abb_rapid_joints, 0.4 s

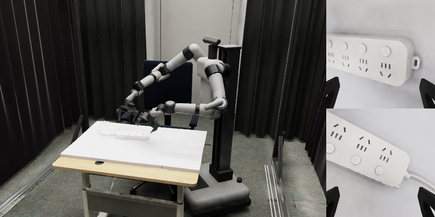R joints -49 21 -51 -73 1 24 -47, 589 -11 96, 26 46 -85, 96 -9 25, 89. L joints -16 46 -26 -113 -33 -4 -62, 496 109 80, 29 -44 -85, -78 41 -48, 89. Camera 934 1713 816, -31 -89 -34, -94 33 0
T_ROB_R: MoveAbsJ [-48.8,21.3,-51.2,-73.4,0.5,24.2,-47.3], vmax, fine, tool0;
T_ROB_R: g_MoveTo 88.6;
T_ROB_L: MoveAbsJ [-16.1,46.3,-25.9,-113.3,-33.1,-4.3,-62.2], vmax, fine, tool0;
T_ROB_L: g_MoveTo 89.3;

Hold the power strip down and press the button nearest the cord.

T_ROB_R: MoveAbsJ [-49.5,22.5,-51.1,-75.0,1.4,25.0,-47.0], vmax, fine, tool0;
T_ROB_R: g_MoveTo 89.7;
T_ROB_L: MoveAbsJ [-16.9,47.5,-24.7,-115.1,-31.8,-3.9,-62.4], vmax, fine, tool0;
T_ROB_L: g_MoveTo 89.9;
